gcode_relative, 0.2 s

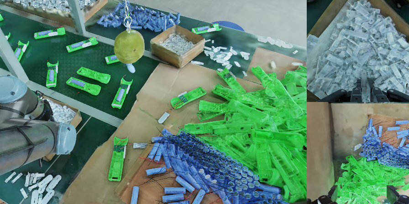R 369 -288 417, 48 -2 -88, -2 100 -3, 87. L 431 536 46, 25 13 -96, 75 59 28, 15. Camera 160 -10 773, 57 28 -77, 45 -89 0

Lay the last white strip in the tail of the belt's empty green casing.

T1 G91 G1 X0.0 Y0.0 Z0.0 A0.0 B0.0 C0.0 S87.3
T2 G91 G1 X0.2 Y0.1 Z-0.3 A0.0 B0.0 C0.0 S15.2
